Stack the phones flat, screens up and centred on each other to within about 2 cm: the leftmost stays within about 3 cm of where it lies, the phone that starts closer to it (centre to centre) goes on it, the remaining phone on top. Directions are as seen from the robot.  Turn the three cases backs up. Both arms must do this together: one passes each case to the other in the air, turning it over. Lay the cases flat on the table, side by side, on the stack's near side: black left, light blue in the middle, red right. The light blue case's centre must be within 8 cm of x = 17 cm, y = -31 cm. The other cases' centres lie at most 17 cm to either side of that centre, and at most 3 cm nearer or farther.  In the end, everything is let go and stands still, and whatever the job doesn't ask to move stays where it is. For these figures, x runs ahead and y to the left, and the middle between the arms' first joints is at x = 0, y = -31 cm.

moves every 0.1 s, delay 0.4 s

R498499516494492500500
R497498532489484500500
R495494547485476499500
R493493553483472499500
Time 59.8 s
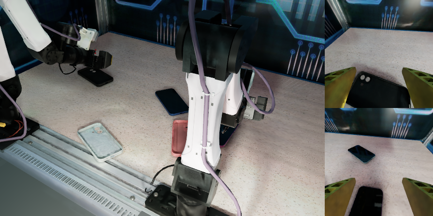C534 R557624439537542583592496461093 L439624511544542579588496453093

R489501548479469500500
R485508543476468501500
R482511540475468502500
R481510537475468502500
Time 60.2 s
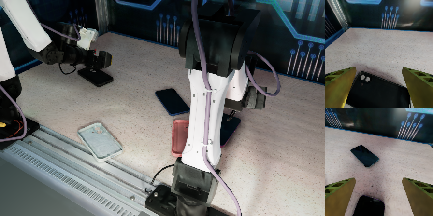C534 R558621449528548583596492473093 L439624511544542579588496453093

R480511534476469502500
R477512531477470503500
R474518526477470504500
R474523522478471504500
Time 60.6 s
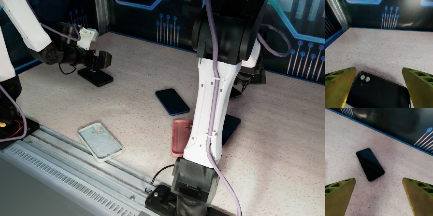C534 R559619466508563577599487500093 L439624511544542579588496453093

R473533513481475505500
R473542504484479506500
R474540494488484506500
R478531493492488506500
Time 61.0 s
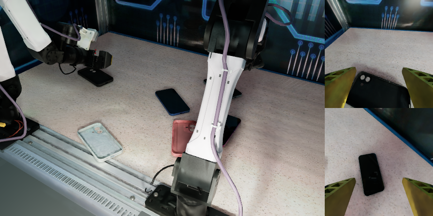C534 R558619481491576565595488527093 L439624511544542579588496453093

R488513495496494504500
R497500498499499502500
R497499498
R497499498
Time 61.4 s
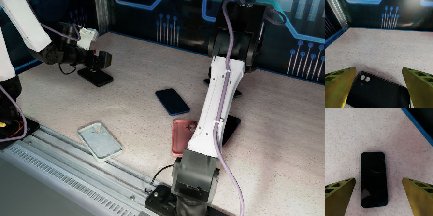C534 R554631484480584551590495544093 L439624511544542579588496453093

R497500498
R496499498
R496499499
R496500498
R497499498
R497499498
R497500498
R496500498
R496499498
R496499498
R497499498
R494505499499499504500
R492511499499498506500
R490517499498498507500
R489522498497497508500
R489526497496498508500
R490526497496498507500
R491520497497498506500
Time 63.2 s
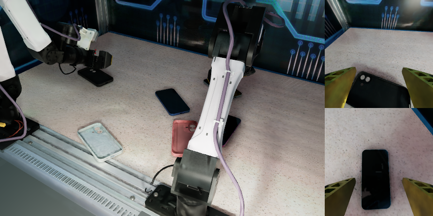C534 R553632484479584550589496546093 L439624511544542579588496453093

R492517498498498506500
R492513498498498505500
R492512498498498505500
R492510498499499505460
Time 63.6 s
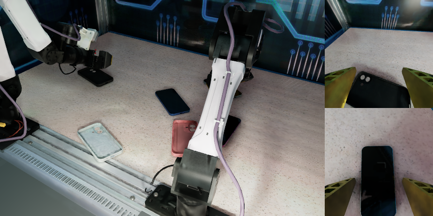C534 R552637483476585547589500546093 L439624511544542579588496453093

R493509498499499505460
R493509498499499505460
R493509498499498505460
R493509498499498505460
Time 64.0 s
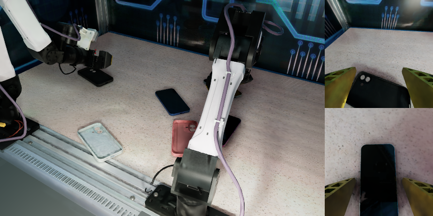C534 R552639483475585546589500546084 L439624511544542579588496453093

R492509498499498505460
R491494499499498505490
R492479498499499505490
R479462492499500505490
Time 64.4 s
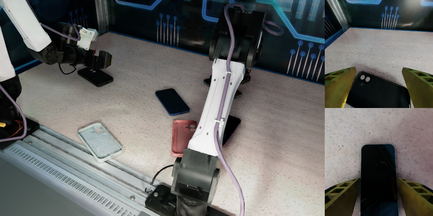C534 R552639483475585546589500546071 L439624511544542579588496453093

R466446486500501504490
R446444477502503503490
R430445472505504501490
R424455473508505500490
R428464479510507500490
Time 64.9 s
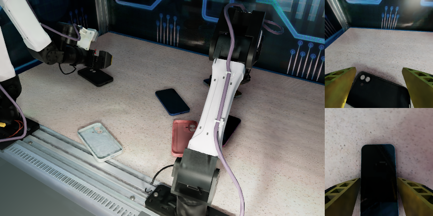C534 R551638481474586544589503546071 L439624511544542579588496453093

R435476483511510499490
R439483486512512499490
R455493496513511499490
R471500507514510500490
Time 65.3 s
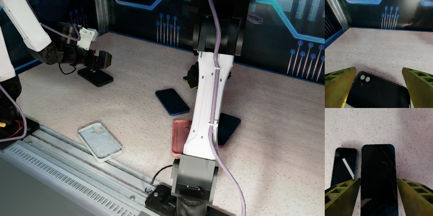C534 R528628469474587542589505546071 L439624511544542579588496453093

R491499518514509500490
R502496521514509500490
R503490518510505500490
R502490511506503501490
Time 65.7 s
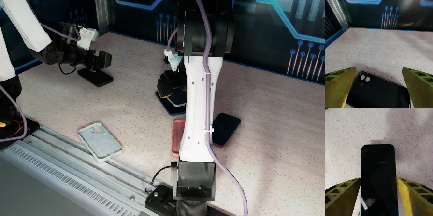C534 R507631458477587544590502543071 L439624511544542579588496453093

R501491507504501501490
R500491507503501501490
R500491507503501501490
R499491507503501501490
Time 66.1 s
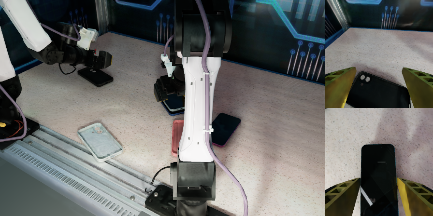C534 R506634460481584550593499537071 L439624511544542579588496453093

R499491507503501501490
R499491507503501501490
R500491507503501501490
R500491507503501501490
R500491507503501501490
R500491507503501501490
R500491507503501501490
R499491506503501501490
R499491506503500501490
R500501503500501501490
R500510499497502501490
R499514497496502501490
R500517496495502501490
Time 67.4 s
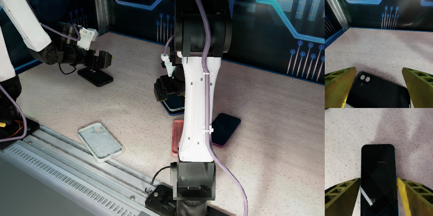C534 R506634460481584551593499536071 L439624511544542579588496453093

R500516496495501501490
R500514497496501500490
R500508498498500500490
R500503499499499499490
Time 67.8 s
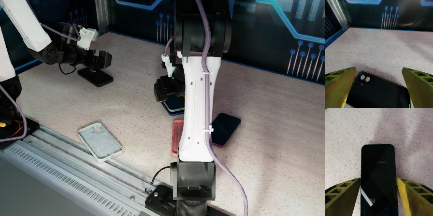C534 R506635459481585550594501535071 L439624511544542579588496453093

R501503499499499499523
R500504499499499499523
R501504499499499499520
R500504499
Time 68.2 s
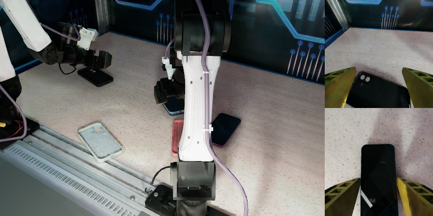C534 R506637459481585548594502534071 L439624511544542579588496453093

R500504499
R500504499
R501490499
R501476499
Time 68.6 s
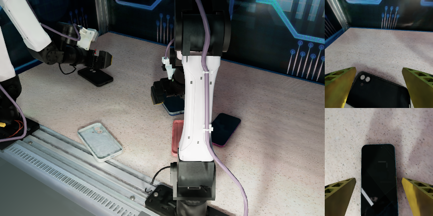C534 R506637459481585548594502534092 L439624511544542579588496453093

R508460492496504500500
R515448484494509500500
R525457471489517501500
R536475460484525501500
R542497451478529502500
R543508447475531503500
R542507448476531503500
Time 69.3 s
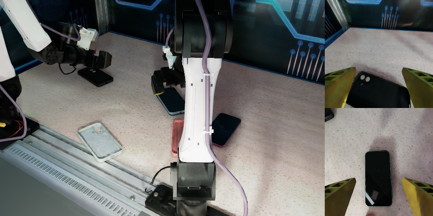C534 R508625460482585549595502531092 L439624511544542579588496453093

R542501450479531502500
R541497451480531502500
R540496451480531502500
R540504449479532501500
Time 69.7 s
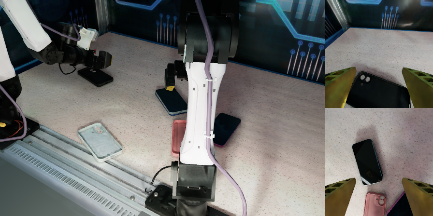C534 R519622450491592539600507505092 L439624511544542579588496453093

R539512447478532501500
R530526452480526501500
R520537459482520501500
R508541467484512501500
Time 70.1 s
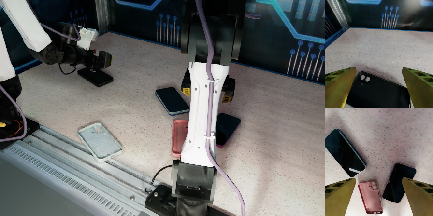C534 R533623440499597525596508473092 L439624511544542579588496453093

R502541470486507501500
R498523482491502501500
R496509491496499502500
R497505491496499502500
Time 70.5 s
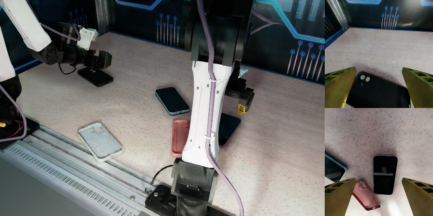C534 R543627432504599514586504449092 L439624511544542579588496453093

R496505490496499502500
R497505489495499502500
R497505489495499502500
R497505489495499501500
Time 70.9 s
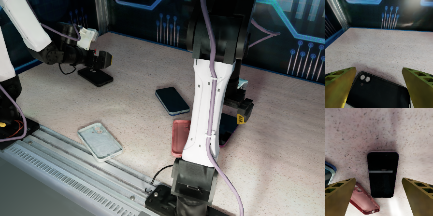C534 R543632429503599510585503447092 L439624511544542579588496453093

R497506489495499501500
R497505489495499502500
R496505489495499502500
R496506488495499502500
R497505488495499502500
R497505488495499502500
R496506488495499502500
R496505488495500502500
R497509481491499503500 L501500491500505504500
R497513475487498504500 L503500481500511507500
R496517471484498506500 L504499466501518513500
R496521469482498507500 L506498455502525518500
R495522470483498507500 L508499447502530521500
R494519473485498506500 L507505444500532524500
R494515477487497505500 L505512442499533526500
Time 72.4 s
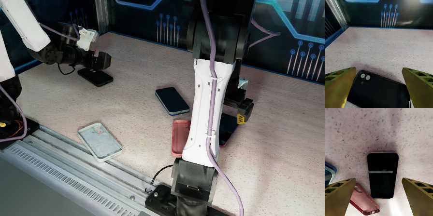C534 R543632429503599510585503447092 L439624509545544578587499450093

R493515477487498505500 L503516440498533527500
R493513477487498505500 L502517440498533528500
R493512478488498505500 L502514440498533527500
R494508479489498505500 L503508443499533526500
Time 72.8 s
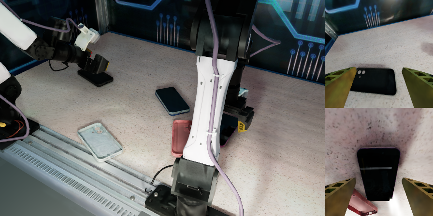C534 R543638426500600502584501446092 L442619496557547567570514430093

R494508479489498504500 L503503445500532525500
R494508479489498504460 L501502445501532524500
R494508479489498504460 L499502445501531524500
R494508479489498504460 L496502447501530524500
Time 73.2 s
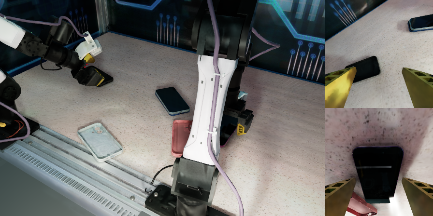C534 R543640425499600499585500447092 L444622479562563547540527412093

R494508479489498504460 L495500449502529524500
R494508479489498504460 L494501452503528525500
R494508479489498504460 L493504453503528526500
R494493479489498504490 L491505455504528527500
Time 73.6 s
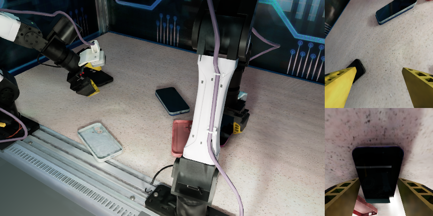C534 R543640426498600499585501447071 L448622462560576527503531405093

R494478479490498504490 L490504456504527526500
R485461489492492503490 L490502456504528525500
R478446505495486502490 L489502457504528525500
R466450525500477501490 L489508457505528526500
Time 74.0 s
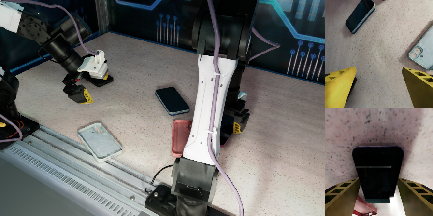C534 R543639426498600499585501447071 L450621445550586510467529410093

R454460535502469500490 L488514457505529526500
R448476535500465501490 L485526468505524523500
R450487535498465500490 L483534481505518518500
R453491537498465500490 L483531494504511513500
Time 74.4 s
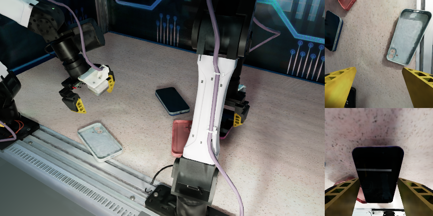C534 R541631428497600494588500453071 L452621429532595499436521426093

R454489539500464499490 L485526499503507509500
R454492541501463499490 L490514502502503505500
R454497541502462498490 L496504502501501502500
R465513529500469498490 L497500501
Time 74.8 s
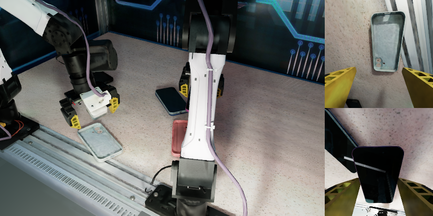C534 R525623444499600500599501486071 L452628418514599497418510443093

R475526516499477498490 L496500502
R489526503498486498490 L496500502
R495521502500491498490 L496500502
R499509500501496499490 L496500501
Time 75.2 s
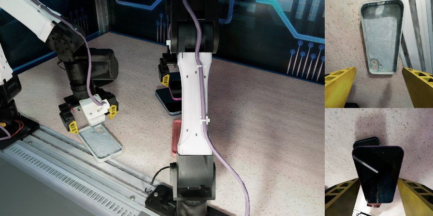C534 R510623461498600505598500522071 L451632418511599498417508445093

R501501498500499499490 L496500501
R500499497 L496500501
R500499497 L496501502
R500499497 L496500502
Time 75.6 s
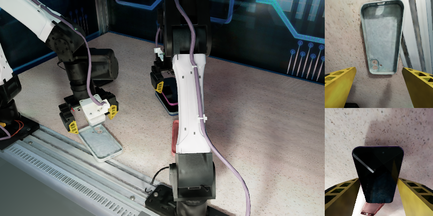C534 R506630463498600503594500535071 L451632418511599498417508445093

R500499497 L496500502
R500499497 L496500501
R500499497 L496501501
R500499497 L496500501
R500499497 L496500502
R500499497 L496500502
R500498498 L496500502
R499497499 L496500501
R499497500 L496500501
R499496500 L496500501
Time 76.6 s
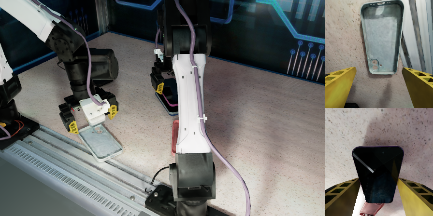C534 R506631463499600503594500535071 L451632418511599498417508445093

R499497500 L497500501
R499496500 L497500501
R499496499 L497500501
R499496499 L497500501
R499497500 L497500501
R499496500 L497500501
R499496500 L498500501
R499496500 L498500501
R499496500 L498500501
R499496500 L498500501
R499502501 L497505501500497503500
R500508503 L496510501500494505500
R500513503499500500490 L494515501501492507500
R499516504 L493518501501492508500
R500517504 L493517501501493508500
R500520503498500500490 L493516501501495507500
R500520502497500500490 L494514501501496507500
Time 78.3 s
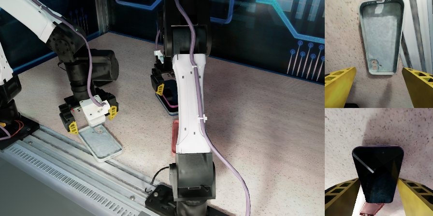C534 R506632463499600502594500535071 L450633418509600498417506444093

R500520501497500500490 L494513501501496506500
R500515499497500500490 L495510501501497505500
R500509498 L496508501501497504500
R500508498498500500523 L496508501501497503500
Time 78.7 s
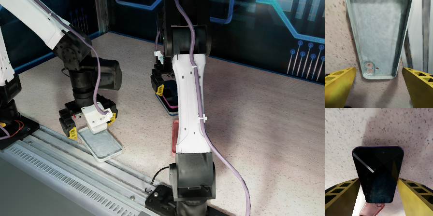C534 R506633463499600503594500535071 L448638419501600500419501441093

R500508498498500500523 L496508501501497503500
R500507499498500500521 L496507501501497503500
R500507499 L496508501501497503500
R500507499 L496508500501497503500
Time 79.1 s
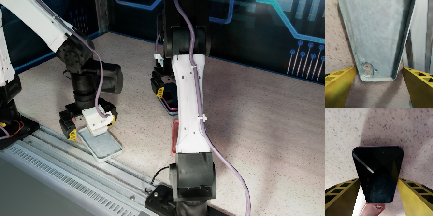C534 R506635463499600501594500535071 L448640419499600500419499441093

R500507499 L496508500500497503500
R500507499 L496508500500497503460
R500507499 L496507500500497503460
R500507499 L494507500500497504460
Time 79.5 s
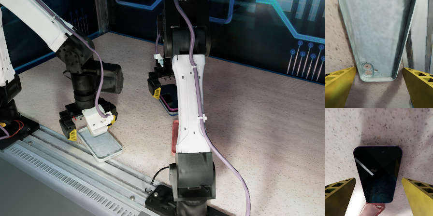C534 R506635463499600501594500535092 L448640419499600500419499441093

R500506499 L494507500500497504460
R500504500 L494507500500497504460
L494507500500497504460
L496483503498497502490
